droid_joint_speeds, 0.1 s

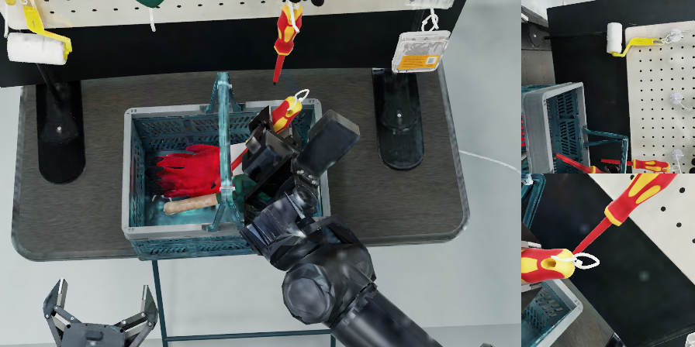R joints -25 -7 45 -78 -70 -8 -51, 597 -34 207, 85 -2 -52, -36 -75 -55, 32. L joints 28 2 0 -95 -2 -22 -4, 397 206 172, 99 -11 -4, -11 -99 -6, 107. Camera 142 7 1190, 36 -2 -93, -5 -100 0

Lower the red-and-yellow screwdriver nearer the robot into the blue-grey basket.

[-0.02, 0.17, -0.17, 0.28, -0.60, -0.05, 0.09, 0.85, 0.00, 0.00, 0.00, 0.00, 0.00, 0.00, 0.00, 0.00]
